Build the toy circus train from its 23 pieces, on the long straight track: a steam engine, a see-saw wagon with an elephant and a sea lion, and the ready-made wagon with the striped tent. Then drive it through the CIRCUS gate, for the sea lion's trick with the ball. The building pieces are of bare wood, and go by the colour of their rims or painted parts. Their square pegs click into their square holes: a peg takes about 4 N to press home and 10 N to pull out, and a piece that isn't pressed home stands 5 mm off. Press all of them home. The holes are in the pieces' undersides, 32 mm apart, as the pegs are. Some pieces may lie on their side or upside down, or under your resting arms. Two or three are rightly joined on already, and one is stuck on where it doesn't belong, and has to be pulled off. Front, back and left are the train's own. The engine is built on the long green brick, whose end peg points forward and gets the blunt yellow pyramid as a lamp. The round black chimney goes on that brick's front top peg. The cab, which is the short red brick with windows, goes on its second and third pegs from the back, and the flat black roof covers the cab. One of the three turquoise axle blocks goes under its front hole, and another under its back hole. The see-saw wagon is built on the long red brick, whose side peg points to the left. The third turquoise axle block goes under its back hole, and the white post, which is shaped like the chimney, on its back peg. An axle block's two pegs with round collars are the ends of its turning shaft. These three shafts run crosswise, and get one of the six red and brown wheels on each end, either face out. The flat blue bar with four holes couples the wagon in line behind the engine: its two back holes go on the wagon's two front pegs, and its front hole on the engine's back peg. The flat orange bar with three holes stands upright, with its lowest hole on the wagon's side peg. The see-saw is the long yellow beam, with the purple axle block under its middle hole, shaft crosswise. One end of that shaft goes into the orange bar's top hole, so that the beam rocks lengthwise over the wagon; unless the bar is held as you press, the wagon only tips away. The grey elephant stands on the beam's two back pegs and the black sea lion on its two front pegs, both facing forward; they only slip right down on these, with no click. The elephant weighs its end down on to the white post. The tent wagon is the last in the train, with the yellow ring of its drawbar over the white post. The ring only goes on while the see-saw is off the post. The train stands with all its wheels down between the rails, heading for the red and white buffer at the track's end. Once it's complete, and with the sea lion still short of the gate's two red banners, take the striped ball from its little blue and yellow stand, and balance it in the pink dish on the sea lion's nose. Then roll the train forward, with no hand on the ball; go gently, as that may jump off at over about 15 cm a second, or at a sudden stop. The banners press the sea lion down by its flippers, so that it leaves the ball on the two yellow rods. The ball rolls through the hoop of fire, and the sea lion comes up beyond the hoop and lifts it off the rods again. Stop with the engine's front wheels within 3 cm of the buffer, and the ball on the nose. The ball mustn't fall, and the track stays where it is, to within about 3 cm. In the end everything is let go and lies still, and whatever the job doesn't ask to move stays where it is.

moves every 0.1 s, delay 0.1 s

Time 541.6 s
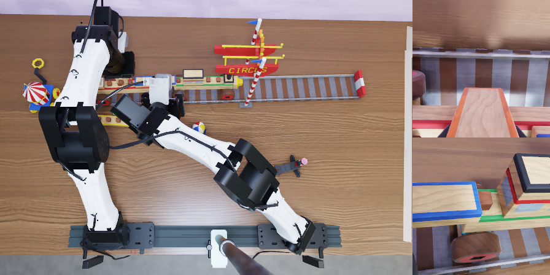C573 R475702344524554581596478486070 L438708360499598518600501505031

R497508503502500492500 L510479508508502500490
R497508503502500492500 L510479508508502500490
R498507503502501493500 L510479508508502500490
R501507500501501493500 L508480508508502500490
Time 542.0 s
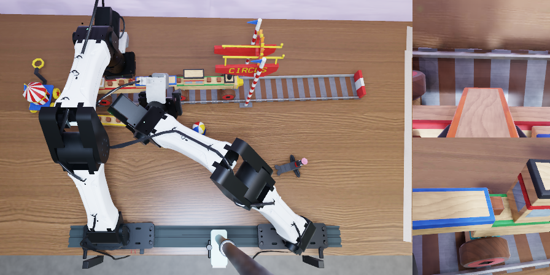C573 R473703345524553581596477486070 L439708361499598519600501504031

R503507499501501493500 L505482506506501500490
R503507499501501493500 L500487503504500500490
R503507499501501493500 L497494500
R503507499501501493500 L496500500
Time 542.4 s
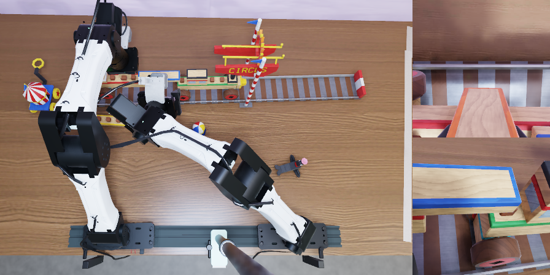C573 R473703345525553581596476486070 L441703363500597526600500502031

R503507499500501494500 L497502499
R503505499500500496500 L497502499
R502501500 L498502499
L499502499
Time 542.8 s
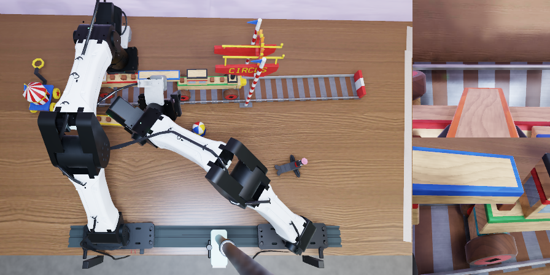C573 R474705344528551581595471486070 L441703363500596526600500502031

hold
hold
hold
L501504499
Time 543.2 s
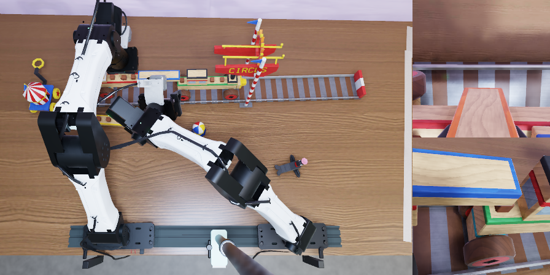C573 R474705345528551581594470486070 L441703363500596526600500502031

L502507498
R500498501 L503508498499499500490
R499497501 L503508498
R500497500 L503506500
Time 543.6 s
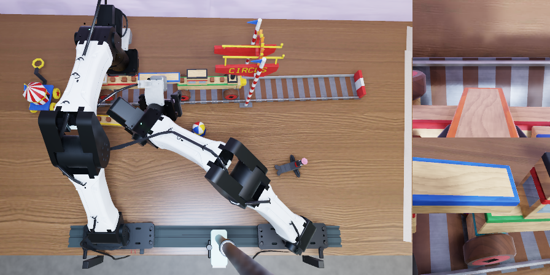C573 R474705344528551581594470486070 L441705362500597525600500502031

R500497500 L503504501
R500497500 L503502502
R500497500 L503499503
R500497500 L503499503
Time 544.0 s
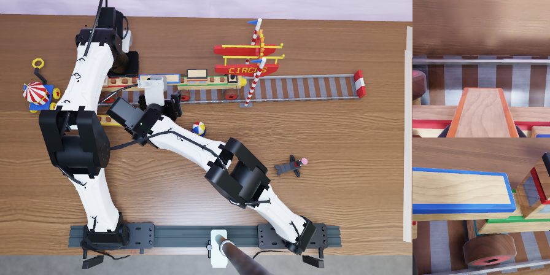C573 R474705345528551581594470486070 L441706361500597524600500503031

R500497500 L503499502
R500497500 L503499501
R500498500 L502499501
R500498500
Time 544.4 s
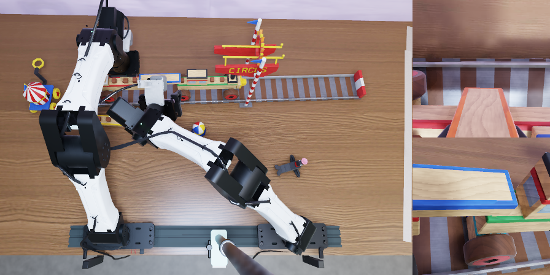C573 R474705345528551581594470486070 L442706362500597525600499503031

R500498500
R500498500
R500498500
hold
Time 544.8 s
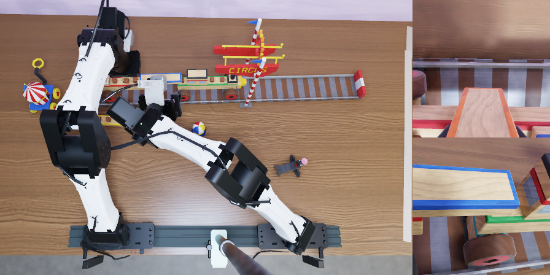C573 R474705345528551582594470486070 L442706362500597525600499503031

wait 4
L500500500
hold
L501502500
L501503499
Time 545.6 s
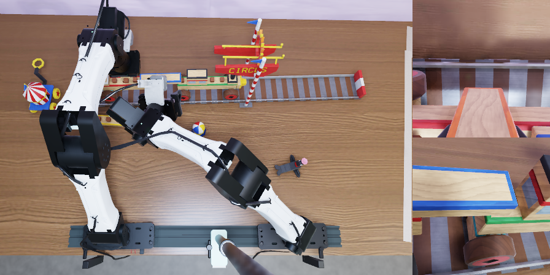C573 R474705344528551582595471486070 L442706362500597525600500503031

L502504499
L502504499
L502504500
L502504500
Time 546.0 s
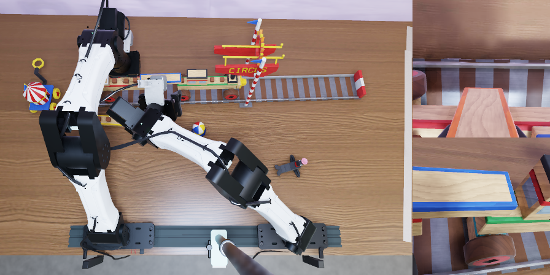C573 R474705344528551582595471486070 L442706362500597526600500503031

L501504500
L501504500
L501504500
L501504499
L501504499
L501504499
L501503499
L500503499
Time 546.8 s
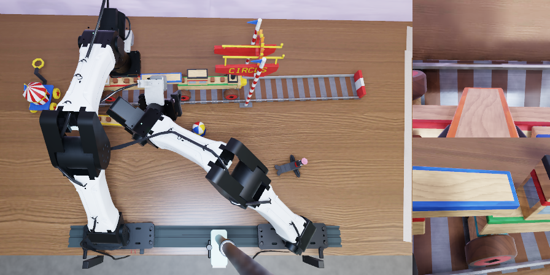C573 R474705344528551582595471486070 L443706362500596526600499503031

L499503499
L499503499
L499503499
L499503499
L499503499
L499502499
L499502499
L496497501
L494492502
L495494502
L498496503
L500501503
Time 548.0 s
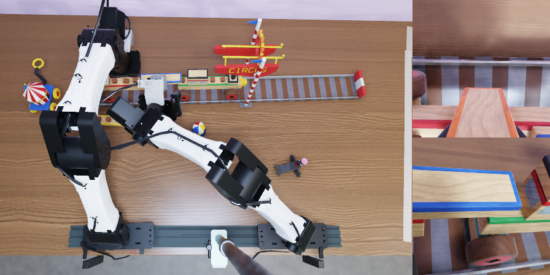C573 R474705344528551582595471486070 L443705361499597525600500503031

L501503503
L500503503
L500503503
L499503503
L499503503
L499503503
L500503503
L500503503
L501503502
L501503501
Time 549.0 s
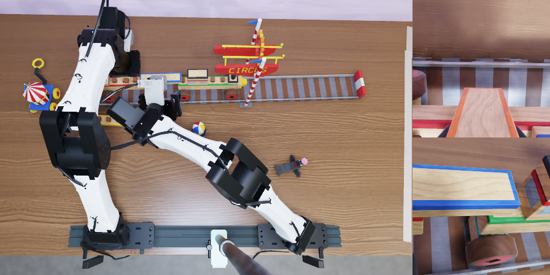C573 R474705344528551582595471486070 L442705362499597526600500503031

L501503501
L501503500
hold
hold
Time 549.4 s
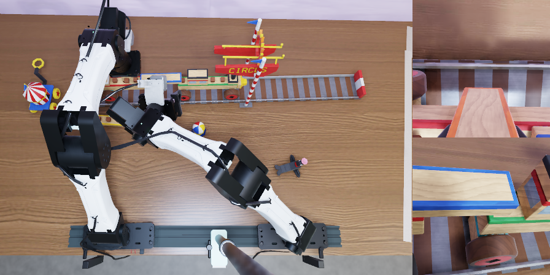C573 R474705344528551582595471486070 L443706362499597526600500503031

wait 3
L499500499
L499501499
L500502499
L500502499
L500503499
L499502498
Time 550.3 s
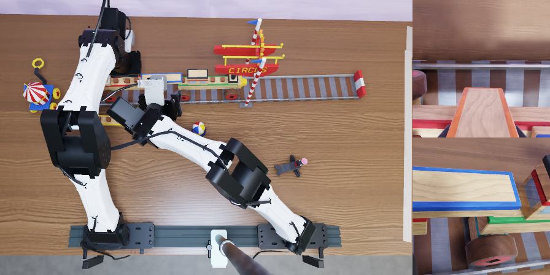C573 R474705344528551582595471486070 L443707362500597526600499503031

L499502498
L498501498
L497501498
L497501498
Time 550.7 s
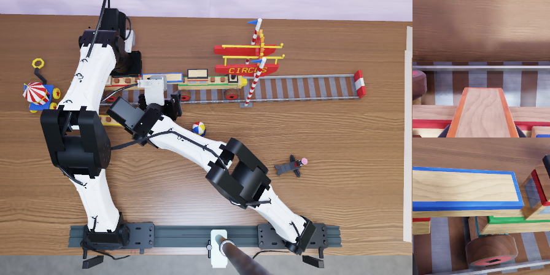C573 R474705344528551582595471486070 L444707362501597526600498502031

L497501498
L497501498
L497501498
L497501498
L497500498
L497500498
L497500498
L497500498
L498497499
L498493500
L498489500
L497485502
L495485503
L495486505500501501490
L498489507
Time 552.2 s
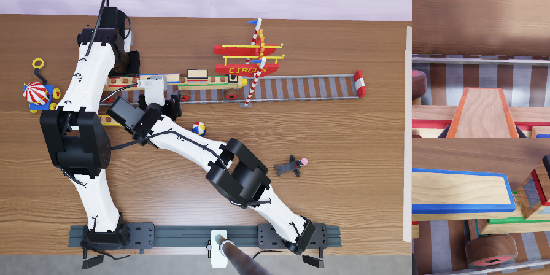C573 R474705344528551582595471486070 L441705361497597524600502504031

L500491508502502497490
L502492508502502496490
L504492508503501496490
L506492509503501495490
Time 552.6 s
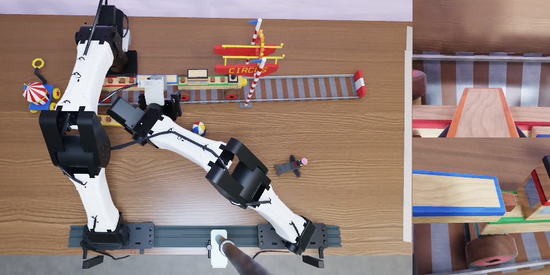C573 R474705344528551582595471486070 L440705361495597523600505503031

L506492509503501495490
L506492509503501495490
L506493508503501495490
L506495505502501496490
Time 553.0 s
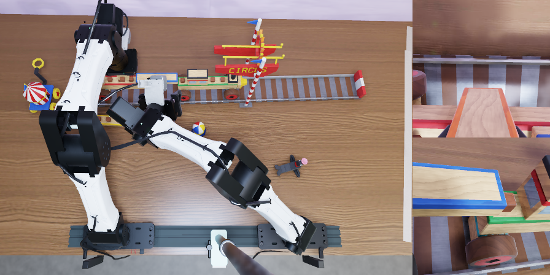C573 R474705344528551582595471486070 L440704362496597524600504503031

L505498503501501497490
L503500502
hold
hold
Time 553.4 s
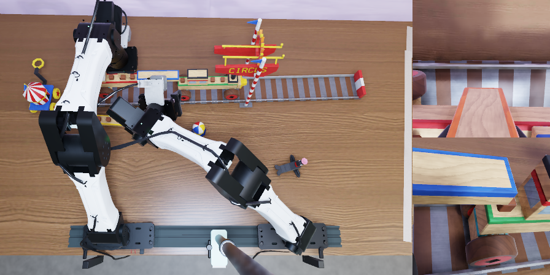C573 R474705344528551582595471486070 L441703363499597525600501502031

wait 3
L502497501
L505494501
L508494501
L510496499
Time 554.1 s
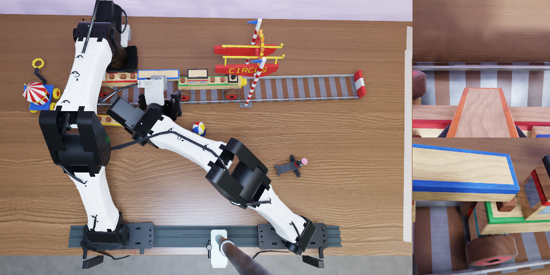C573 R474705344528551582595471486070 L441702363499597526600501502031

L511501498
L513504497
L512505498
L509504498
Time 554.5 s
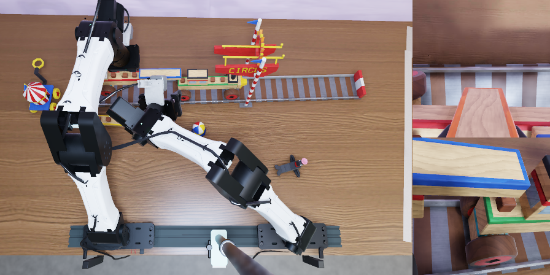C573 R474705344528551582595471486070 L443701364499597526600500501031

L506504498
L504503498
L504502498
L504502498
L504502498
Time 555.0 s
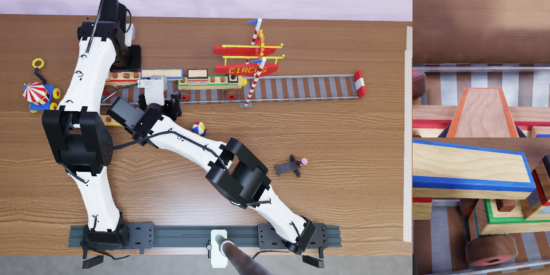C573 R474705344528551582595471486070 L444702364499597526600500501031

L503502498
L502503498
L500502498
L499503498
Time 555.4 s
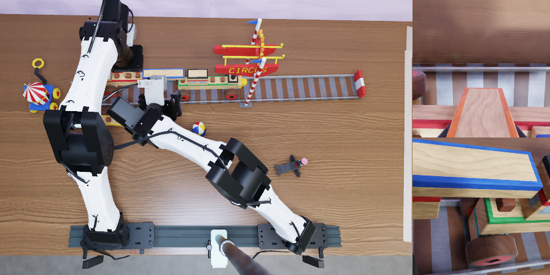C573 R474705344528551582595471486070 L445702363500597526600500502031

L499502499
hold
hold
hold
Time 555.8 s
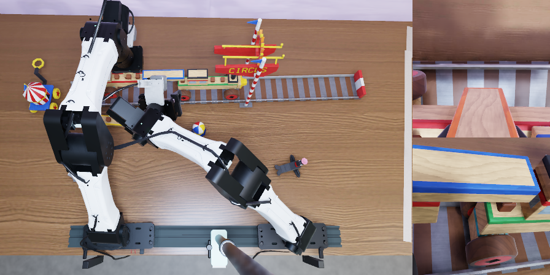C573 R474705344528551582595471486070 L445703363499597525600500502031

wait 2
L501502500
L503505499
L504507498
L504505498
L504502500
